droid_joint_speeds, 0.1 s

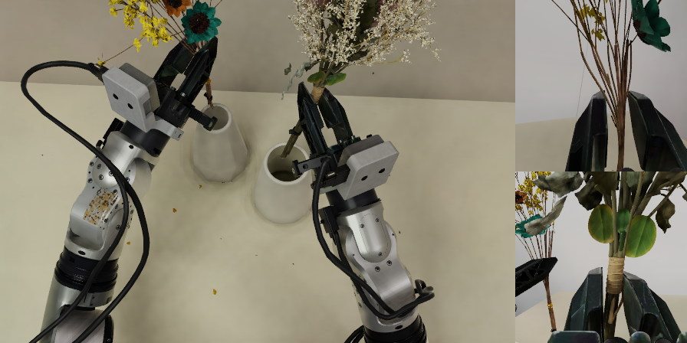R joints -43 -14 3 -15 35 23 -5, 406 -59 265, 88 39 29, 45 -87 -19, 12. L joints -59 23 -6 13 -43 18 -6, 456 58 272, 82 -49 29, -55 -82 18, 14. Camera 70 -18 918, 35 2 -94, 5 -100 0

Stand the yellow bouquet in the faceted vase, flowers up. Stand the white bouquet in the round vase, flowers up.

[0.09, -0.03, -0.03, 0.05, -0.01, -0.11, 0.11, 1.00, -0.02, -0.04, -0.02, 0.10, 0.04, -0.07, -0.03, 0.87]
